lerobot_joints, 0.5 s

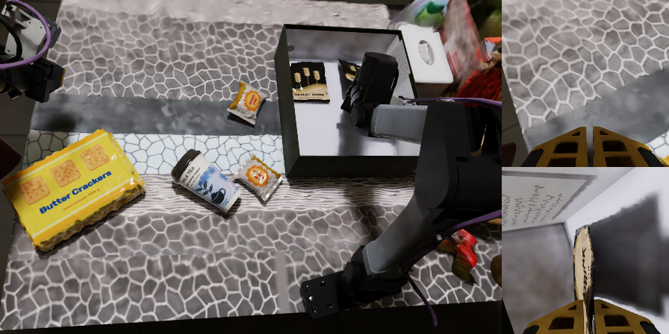R joints -16 107 49 20 19 104, 426 -490 63, 63 -52 -58, -45 37 -82, 2. L joints -11 116 93 -27 18 20, 511 161 142, 53 -42 -74, -61 -79 1, 0. Camera 37 -17 730, 33 -21 -92, -25 -96 13
{"right_j1.pos": -16.4, "right_j2.pos": 106.6, "right_j3.pos": 48.6, "right_j4.pos": 20.4, "right_j5.pos": 18.5, "right_j6.pos": 103.7, "right_grip.pos": 3, "left_j1.pos": -10.9, "left_j2.pos": 116.0, "left_j3.pos": 92.6, "left_j4.pos": -27.4, "left_j5.pos": 18.3, "left_j6.pos": 20.4, "left_grip.pos": 0}

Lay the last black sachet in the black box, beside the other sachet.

{"right_j1.pos": -16.1, "right_j2.pos": 107.4, "right_j3.pos": 48.3, "right_j4.pos": 21.4, "right_j5.pos": 19.2, "right_j6.pos": 103.5, "right_grip.pos": 16, "left_j1.pos": -8.9, "left_j2.pos": 112.8, "left_j3.pos": 89.4, "left_j4.pos": -29.9, "left_j5.pos": 22.0, "left_j6.pos": 17.0, "left_grip.pos": 63}
